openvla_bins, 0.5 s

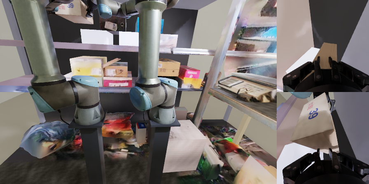R -383 -600 872, -62 0 78, 5 -100 4, 38. L -580 -613 866, 40 -6 91, 0 -100 -7, 37. Camera -2, 5 -93 -36

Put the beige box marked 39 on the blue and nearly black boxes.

146 115 120 129 121 128 111 146 115 119 128 128 128 111
